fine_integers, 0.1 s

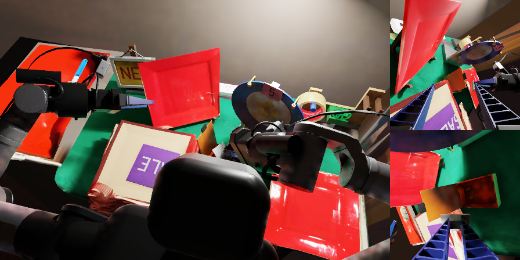R 343 -34 141, 44 46 -77, -44 -64 -63, 20. L 399 214 207, 48 -82 -32, -37 -51 78, 71. Camera -76 -40 843, 55 13 -83, 24 -97 0
34254,-3390,14144,-23656,7790,-3864,1972,39887,21442,20691,19658,-820,7664,7083

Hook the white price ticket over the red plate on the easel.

33869,-3106,14986,-23537,5687,-4296,0,38713,19386,20750,19057,-2560,7425,7198
